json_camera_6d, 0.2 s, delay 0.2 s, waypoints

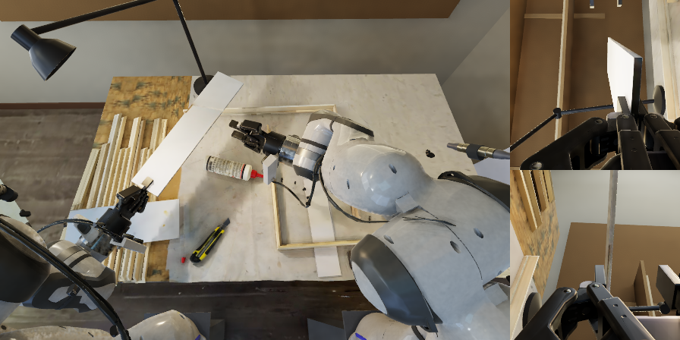R -66 -128 848, -90 -37 23, -5 -43 -90, 53. L -309 37 786, 54 -77 33, 1 40 92, 7. Camera 926, 0 -44 -90
{"right": {"position": [-0.066, -0.128, 0.848], "rotation": [-0.438, 0.820, -0.369, -0.053, -0.433, -0.900], "gripper": 0.053}, "left": {"position": [-0.309, 0.037, 0.786], "rotation": [0.841, 0.492, -0.225, 0.010, 0.402, 0.916], "gripper": 0.007}}

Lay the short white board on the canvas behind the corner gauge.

{"right": {"position": [-0.075, -0.145, 0.864], "rotation": [-0.488, 0.782, -0.387, 0.002, -0.442, -0.897], "gripper": 0.054}, "left": {"position": [-0.300, 0.024, 0.782], "rotation": [0.838, 0.491, -0.239, 0.017, 0.412, 0.911], "gripper": 0.000}}
